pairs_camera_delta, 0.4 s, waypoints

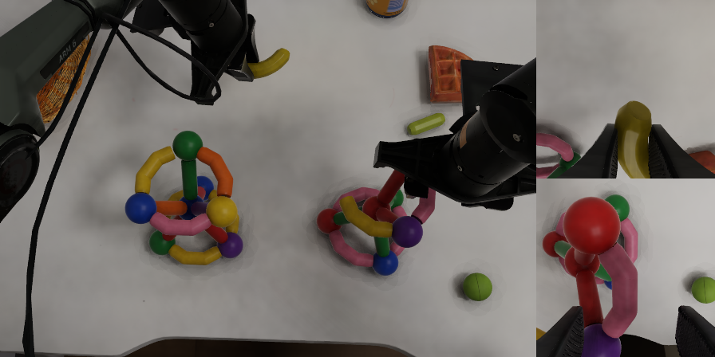R 177 11 648, -5 28 96, 99 15 0, 50. L -28 -135 760, 34 34 87, 25 -93 27, 16. Camera 805, -1 -36 -93

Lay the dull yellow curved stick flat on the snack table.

R: position x=+0 y=+0 z=+0 rotation rx=-0.1 ry=-0.1 rz=+0.0 grip=+1 | L: position x=+77 y=+62 z=+51 rotation rx=-3.1 ry=-2.9 rz=+12.1 grip=-16
